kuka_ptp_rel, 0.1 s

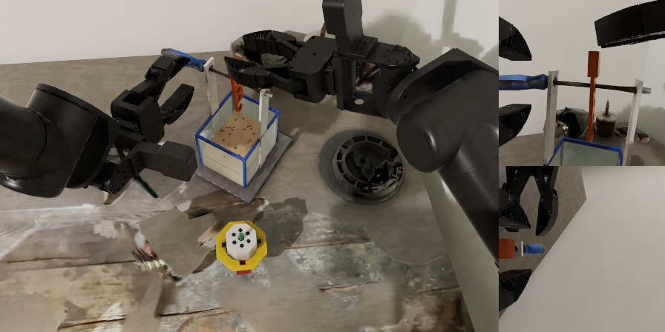R joints -61 -14 45 -80 -40 36 28, 619 145 315, 37 89 -26, 93 -38 0, 49. L joints 47 158 -4 -108 55 -8 60, 619 248 249, 94 -30 -17, -20 -5 -98, 53. Camera 150 59 777, 50 8 -86, 15 -99 0

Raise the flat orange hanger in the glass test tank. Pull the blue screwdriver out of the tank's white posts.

R: PTP_REL {A1 0.47, A2 0.46, A3 0.51, A4 1.21, A5 0.69, A6 -1.41, A7 0.25}
R: GRIP(48.3)
L: PTP_REL {A1 1.40, A2 0.32, A3 1.15, A4 2.29, A5 0.72, A6 -0.06, A7 -1.10}
L: GRIP(52.1)
